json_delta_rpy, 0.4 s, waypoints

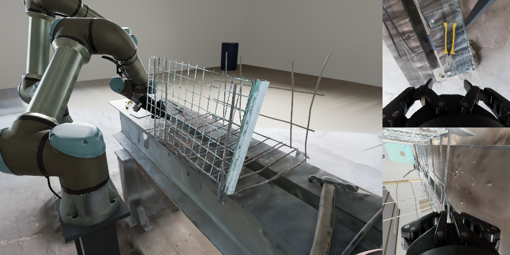R 502 158 33, 52 -71 -48, -12 50 -86, 7. L 496 666 147, 6 16 -98, -94 35 0, 87. Camera -71 -892 472, 52 76 -39, 82 -57 0

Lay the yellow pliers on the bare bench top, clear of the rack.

{"right": {"position": {"x": -0.1, "y": 0.2, "z": -5.8}, "rotation": {"roll": -0.4, "pitch": -0.1, "yaw": 0.1}, "grip": 0.00}, "left": {"position": {"x": 0.3, "y": 0.6, "z": 0.6}, "rotation": {"roll": 0.1, "pitch": 0.2, "yaw": 0.0}}}
